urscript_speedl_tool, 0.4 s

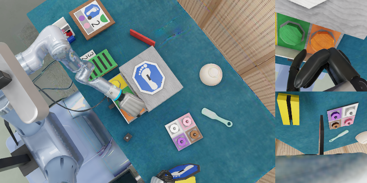R 139 982 -178, 58 75 31, -29 -17 94, 5, tips -17 93 108, -39 100 139, -39 76 93, -50 75 74, -64 75 60. L -26 1141 112, -12 98 -14, 79 1 -61, 64, tips 15 84 133, 33 135 152, 30 71 85, 43 79 70, 57 75 56. Camera 1217, 0 99 17, 100 0 0

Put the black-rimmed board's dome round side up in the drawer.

speedl(in_tool([0.005, -0.146, 0.066, 0.45, 0.27, 0.09]), a=5) # right
rq_move(255) # right
set_thumb([0.000, 0.000, 0.000]) # right
set_index([0.000, 0.000, 0.000]) # right
set_middle([0.000, 0.000, 0.000]) # right
set_ring([0.000, 0.000, 0.000]) # right
set_little([0.000, 0.000, 0.000]) # right
speedl(in_tool([-0.003, -0.040, -0.059, 0.00, 0.00, -0.02]), a=5) # left
rq_move(83) # left
set_thumb([0.000, 0.000, 0.000]) # left
set_index([0.000, 0.000, 0.000]) # left
set_middle([0.000, 0.000, 0.000]) # left
set_ring([0.000, 0.000, 0.000]) # left
set_little([0.000, 0.000, 0.000]) # left
